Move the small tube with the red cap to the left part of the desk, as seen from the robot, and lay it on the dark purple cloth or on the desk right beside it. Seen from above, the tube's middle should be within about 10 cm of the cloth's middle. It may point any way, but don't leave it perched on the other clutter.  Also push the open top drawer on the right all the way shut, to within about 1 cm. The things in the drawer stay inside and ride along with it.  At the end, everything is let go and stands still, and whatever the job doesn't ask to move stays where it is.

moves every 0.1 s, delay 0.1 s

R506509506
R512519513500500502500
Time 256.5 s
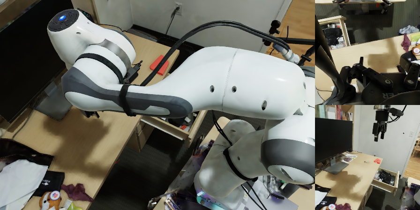C558 R463669353507600502438506422088e567598300

R518529521500500503487
R522534526500499505487
R526536528500499505489
R522526520501499505500
R522525519501498505491
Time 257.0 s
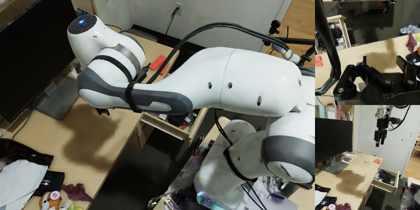C558 R468679360505600500437503423075e568599301

R522526520502498505491
R524531523502498505493
R521525520502498505500
R522527521502498505491
R523528522502498505491
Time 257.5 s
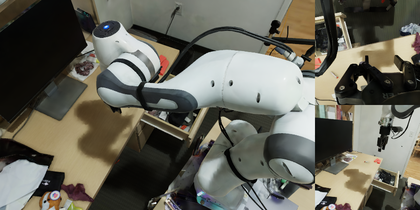C558 R475690367501600499436500423066e571599300

R525531525502498505491
R521525521502498504500
R522526522502498504491
R522527523503498504492
R524532526503498504493
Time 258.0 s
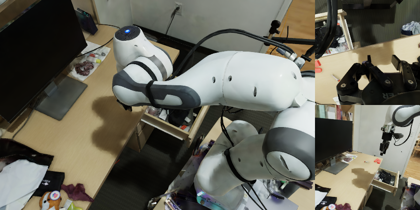C558 R482700374496600498437496423051e572599300

R520527522502498503500
R520528522502498503492
R520530524502498503492
R523534527502498503494
R520528523502498502500
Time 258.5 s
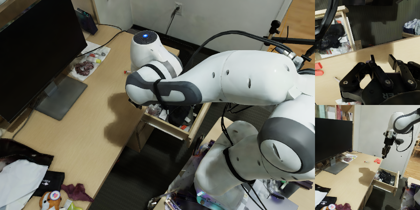C558 R488709381492600498437494423040e571599302

R521529524502498502493
R521529525502498502493
R524533527502498503494
R520527522501498502500
R522528522501498502491
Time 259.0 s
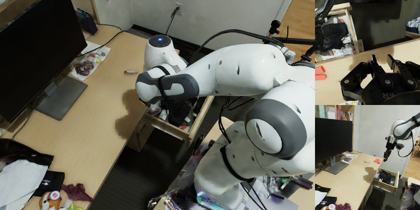C558 R497721389489599499437492423033e567598308

R522529523501499503491
R524532525501499504493
R520527520501499504500
R521528521501499504492
R521529522501499504492
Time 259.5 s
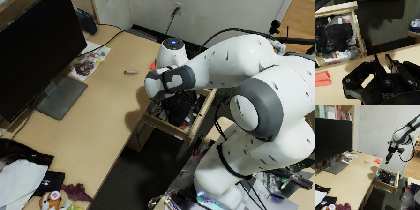C558 R505732397486599498438490422023e562597316

R524532524500499504493
R519526519501499503500
R521526521501499503491
R521526524501499503491
R525529527501498503493
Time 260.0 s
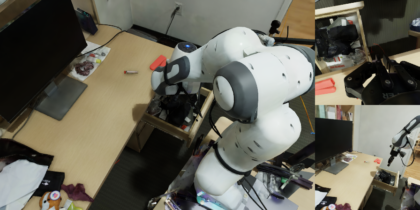C558 R514742402481598497438486423010e556597325

R522524525
R525525526502498501494
R526526527502499502494
R530528528502499502495
R527524524
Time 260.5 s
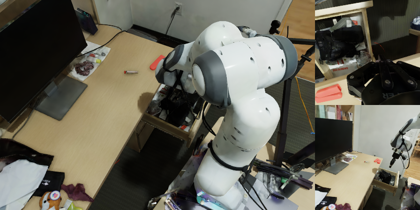C558 R523750408476597497439483423001e547600335

R529524523501498501500
R531524523500498503500
R534525524500498504500
R528520521500498504500
R529520521500499504500
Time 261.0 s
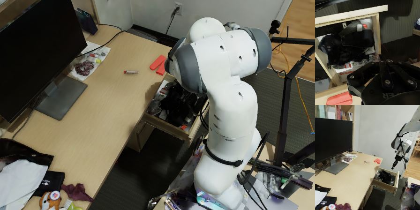C558 R535759415474597497439482423001e539605346

R529521520500499504500
R533522521500499505500
R527519518500498504500
R530519518500498504500
R531518519500499505500
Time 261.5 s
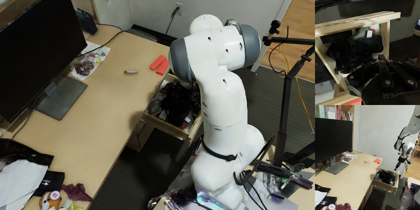C558 R548766419470595496440478423001e538611357

R535519520501499505500
R529516517501499505500
R531517517501499504500
R532517518501499504500
R536519519501499505500
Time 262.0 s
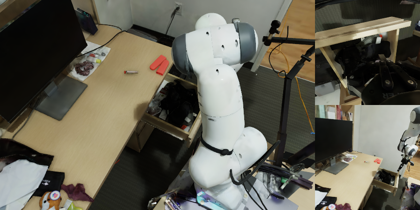C558 R560772423467594495441475423001e541618366

R529516517501499504500
R530519517501499505500
R530523518501499505500
R533527519501499505500
R527523517501499504500
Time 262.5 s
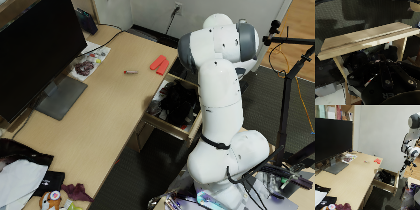C558 R573777427463593494442472423001e546625375

R524529516501499504500
R521534516502499504500
R521540517502499504500
R516533514502499504500
R513537513502499503500
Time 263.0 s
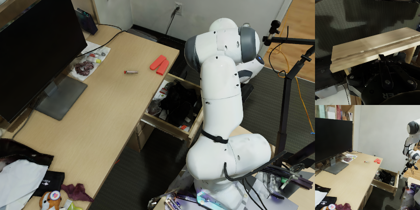C558 R583788430460591494443470423001e552636383

R509541513502499502500
R506541513
R504542512
R503538511
R503533511
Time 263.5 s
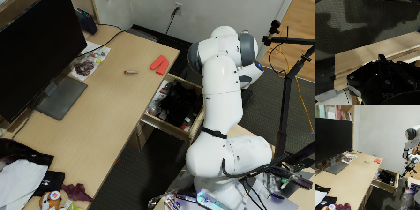C558 R585802431458591493444468423001e556648389

R503526511
R503521510503500500500
R503517510503500500500
R503514509503500500500
R503513509504500499500
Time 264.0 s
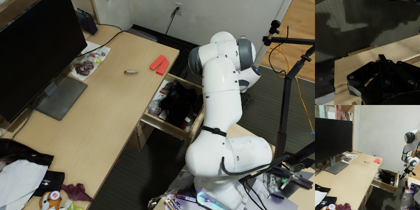C558 R585811432458590492445467423001e557656392

R503512508504500499500
R503509508503500499500
R503509507503500500500
R503509508503501500500
R503507507503501500500
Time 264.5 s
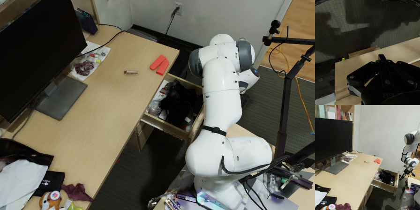C558 R585814433458590492445468423001e558659393

R503506507503501500500
R502504507503500499500
R502502507503500499500
R502501507503500499500
R502501506503500500500
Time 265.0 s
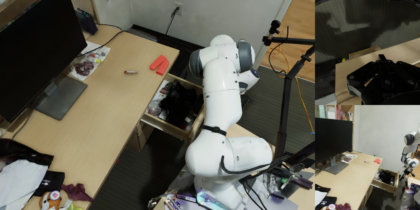C558 R585815433458590493445468423001e559660393

R502501506503500500500
R502501506503500500500
R502501506503500500500
R502501505503500500500
R502501505
R502501503
R501501502
R501501502
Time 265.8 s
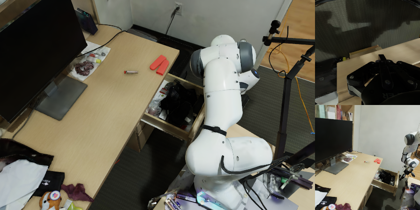C558 R585815434457590494445469423001e559660393

R500501502
R501501502
R501501502
R501501502
R501501502
hold
R493501506
R485500509
R474500514
R467500518
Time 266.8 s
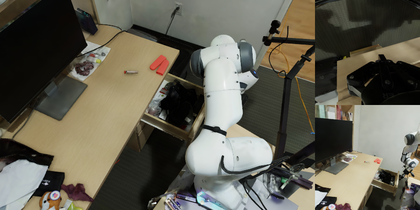C558 R583816436457590495445470422001e559660393

R461499521500502500500
R455498524501503501500
R452498525502504502500
R452498525503504504500
R453497524504505506500
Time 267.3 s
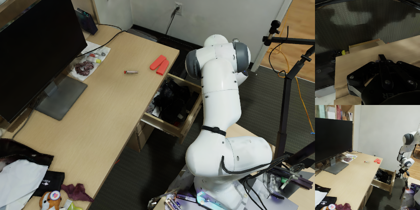C558 R571816443456590498446472421001e555661393

R455497524504505507500
R468497517503504505500
R469498518504504505500
R468499519505504506500
R463500522506504507500
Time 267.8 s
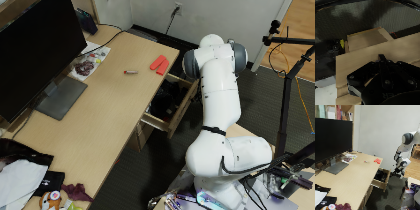C558 R555816451449586506444472422001e553661393

R471500517505502506500
R468500519505502506500
R465501521506502507500
R461501523508503508500
R469502518506502506500
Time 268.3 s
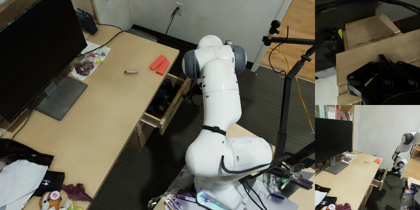C558 R543816458443581514443473422001e553663394

R467501519506502506500
R466501521506502506500
R461502524507503507500
R469502519505502505500
R467502520506502505500
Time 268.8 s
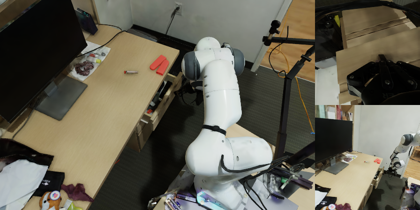C558 R529816466436574523442475423001e553667394

R465502522506502506500
R465503521506502506500
R464503522507502507500
R465503521508502507500
R473503517507502506500
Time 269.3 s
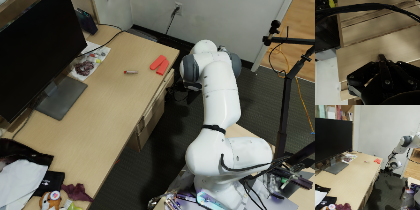C558 R516815473432566531441476423001e551672395

R477502514504501504500
R481502512502500502500
R483501511
R487502508
R487502506
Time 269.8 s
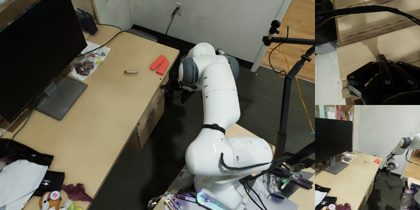C558 R509815478430562535441477423001e551676395

R487503505
R486503504
R485503504
R487503503
R487503503
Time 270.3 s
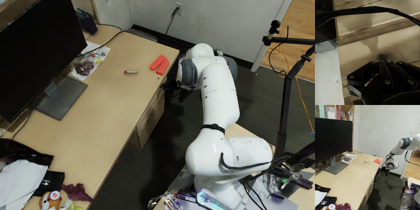C558 R507815481429561536441478422001e550677395

R487503503
R489503502
R491503501
R493503500
R494503499
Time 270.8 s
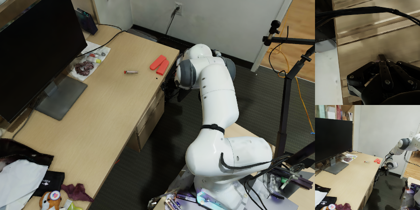C558 R504815482429561536441478422001e549678395

R495503498
R495502498
R495501499
R496500499
R496500499
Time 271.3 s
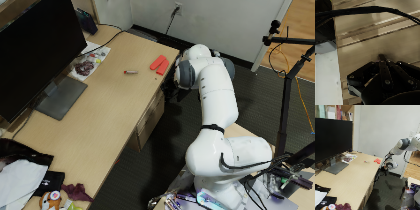C558 R504816482430562536441477423001e548679395

R496500499
R496500499
R496500499
R496499500
R496499500
R496499500
R496499500
R496499500
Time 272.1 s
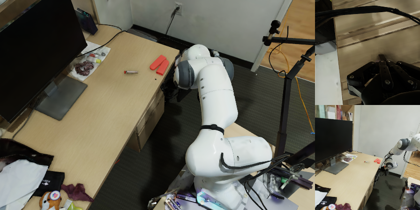C558 R504816481430563535441477423001e547677395

R504491494500499500500
R513483488500498498500
R528470478499498495500
R544456467499497492500
R557445458499496490500
R548452461499496491500
R550449455499496491500
R546443452498495489500
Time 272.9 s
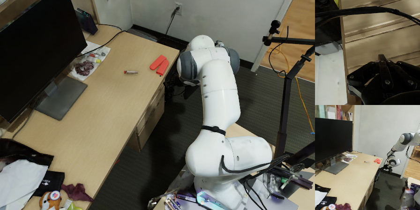C558 R515805477434568534440481422001e549664393

R537455457498495491500
R536446457499494490500
R529437458498491487514
R526426457498488484508
R519439464498490487511
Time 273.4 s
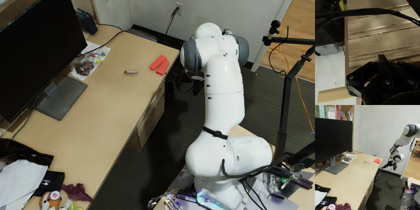C558 R525789469440575528445486418007e549645387

R510433465498490486500
R507432465497489485506
R499429467497486482509
R490426471498484480507
R480439476498485481522
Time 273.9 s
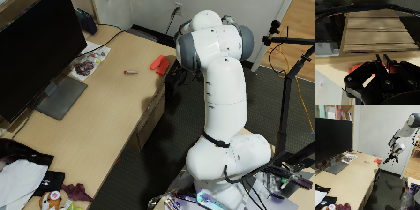C558 R525769465449584519456493411014e544627376

R475454479499487483517
R475469483499488484515
R476485488499490485521
R476494494499491486512
R474498500499491487511
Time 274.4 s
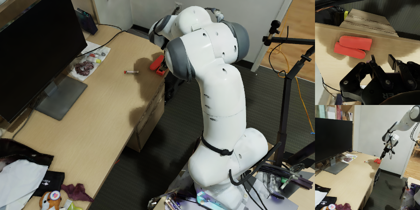C558 R507750462466594508474499403043e535617364

R485500502499493490500
R484504505499493491512
R482507507498493491512
R477507509498492489510
R482507507498494491500
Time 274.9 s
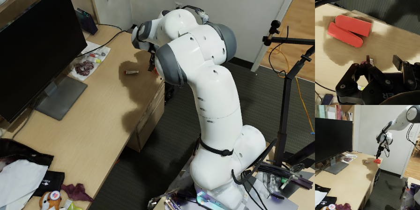C558 R493748464476597506484502401061e528620363

R480507508498494491512
R479508509497493490512
R476507511497492489510
R484506511498494491500
R482510512498494491512
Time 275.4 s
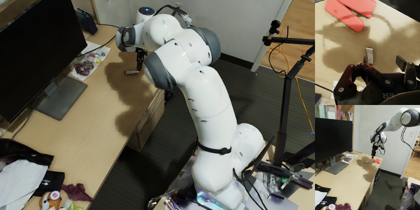C558 R478748466485599503494502400073e520626365

R482514512498493489512
R478517514498492488510
R487515512498494490500
R491525512498496492500
R498532512498497493500
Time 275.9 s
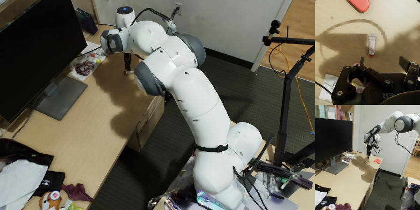C558 R466751468494600501503502400085e512635368

R504532512499498494500
R508533510499499496500
R510531508499500497500
R512526507
R513520507
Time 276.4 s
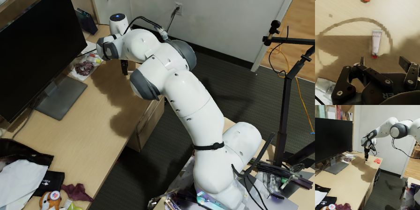C558 R461761470499600501507501400085e508645371

R513517506
R513514506
R513514506
R513513506
R513512506
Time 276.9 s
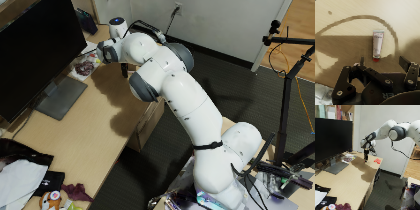C558 R460767470500600500507500400085e507649372

R513512506
R514512506
R514510505
R514507505
R514505505
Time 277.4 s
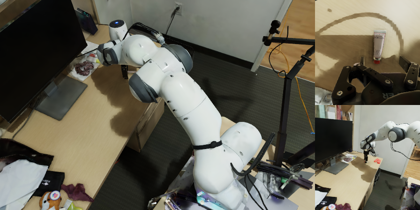C558 R460771470501600501507501400085e506652373

R513503505
R514503505
R514503505
R514504505
R514504504
R514504504
R514504504
R514504504
R514504505
R513503504
R510502502
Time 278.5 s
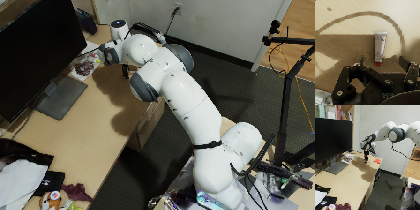C558 R462771471500600500506500400085e507652374

R506501500
R504501499
R504501499
R505501500
R505501500
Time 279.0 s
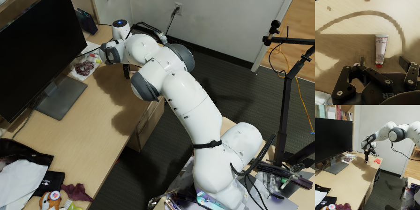C558 R462772472500600500505500400085e508652374

R505500499
R504500499
R503500498
R503500498
R503500498
R503500498
R506501501499501500500
R508502503499504500500
R507501503499504500460
R505501502499503500460
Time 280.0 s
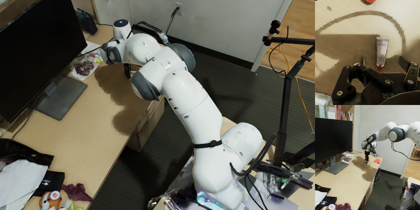C558 R464772473500600500504500400084e508652375

R501501500500502500460
R499500499500502500460
R499500498500502500460
R499500499500502500460
R499500499500502500460
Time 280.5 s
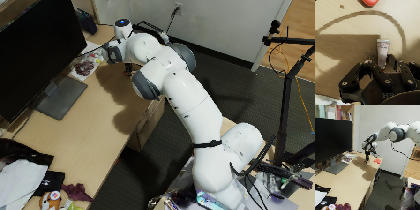C558 R465772473500600500503500400044e509652375

R499500499500501500466
R499500499500501500476
R499500499500501500483
R499500499500501500483
R499500499500501500483
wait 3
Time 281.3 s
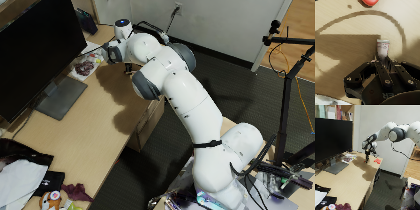C558 R465772473500600500503500400017e509652375

hold
R500488498
R500477498
R499465493
R499455487
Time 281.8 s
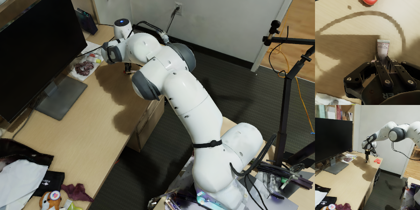C558 R464770473499600501502501400017e509651375

R501456481
R503461476498500498490
R506471477497500498490
R509480480497500497490
R511487485497500497490
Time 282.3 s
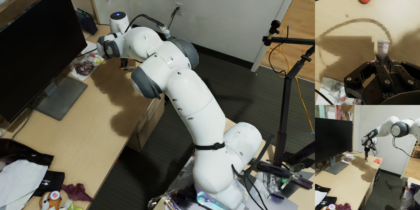C558 R460758470498600502502502400017e509643371

R511491489498500497490
R510493492498500497490
R509493494
R509493494
R508493495
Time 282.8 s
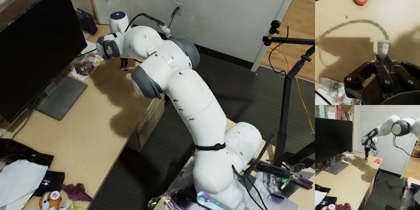C558 R461758468498600501502501400017e509641370

R508493495
R508492495
R508492495
R508492495
R508492495
R508492495
R507493495
R504495496
R502497497
R501500498
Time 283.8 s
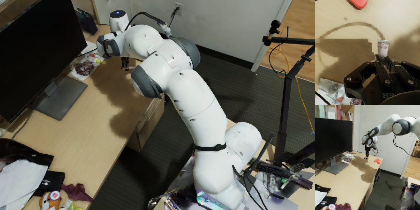C558 R463756467500600500502500400017e510639369

hold
hold
R497500488500501500490
R493500476500503500490
R488500463501504500490
R485499457501505501490
